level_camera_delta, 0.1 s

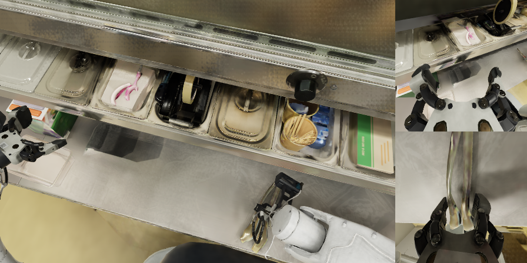R 211 835 106, -5 95 30, 86 20 -48, 59. L -365 563 278, 58 29 76, 80 -1 -60, 120. Camera 864, 0 91 42, 100 0 0

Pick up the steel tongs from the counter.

R489500505501506500461
